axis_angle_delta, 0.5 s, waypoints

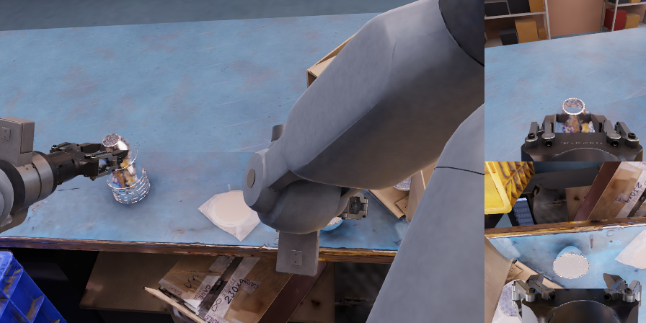R 493 -181 95, 57 -6 -82, 11 99 0, 90. L 597 192 113, 81 -20 -54, -26 -97 -3, 53. Camera -2 -204 719, 67 18 -72, 13 -98 -13

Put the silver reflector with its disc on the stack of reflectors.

right position: 0.0 0.1 0.0; rotation: 0.85 -0.27 0.46 0.2; gripper: 9.0
left position: -0.3 -0.2 -3.4; rotation: -0.20 0.91 -0.37 0.7; gripper: 4.2
